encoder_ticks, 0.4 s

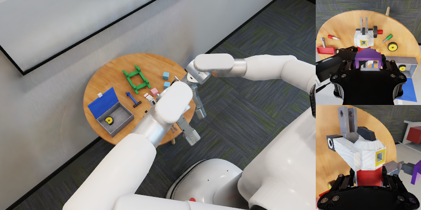R joints 59 22 -69 -80 -46 -40 46, 454 61 109, 11 58 -81, -14 81 57, 40. L joints -106 43 114 -114 16 -14 -60, 408 92 194, 28 -16 -95, -1 99 -17, 50. Camera 134 358 932, 38 -33 -86, -64 -77 0
2715,2293,1265,1139,1524,1590,2567,40,841,2534,3343,749,2227,1889,1367,50

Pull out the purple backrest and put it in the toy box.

2715,2293,1265,1139,1524,1590,2567,0,807,2666,3379,772,2410,1776,1443,9
